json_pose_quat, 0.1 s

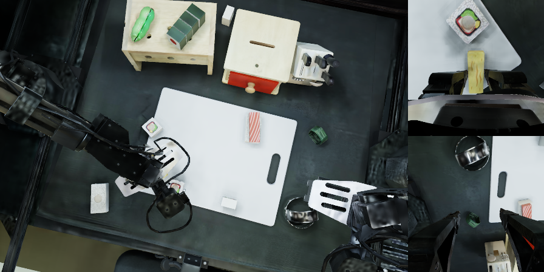R -93 -224 184, 1 0 -100, 5 100 0, 52. L -110 139 19, 0 1 -100, -74 67 1, 25. Camera -106 13 721, 13 3 -99, 21 -98 0
{"right": {"position": [-0.093, -0.224, 0.184], "rotation": [0.006, 0.026, 1.000, 0.001], "gripper": 0.052}, "left": {"position": [-0.110, 0.139, 0.019], "rotation": [0.000, -0.404, 0.915, 0.005], "gripper": 0.025}}

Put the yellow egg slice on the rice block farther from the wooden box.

{"right": {"rotation": [0.006, 0.025, 1.000, 0.001]}, "left": {"position": [-0.111, 0.139, 0.022], "rotation": [0.001, -0.403, 0.915, 0.005], "gripper": 0.014}}
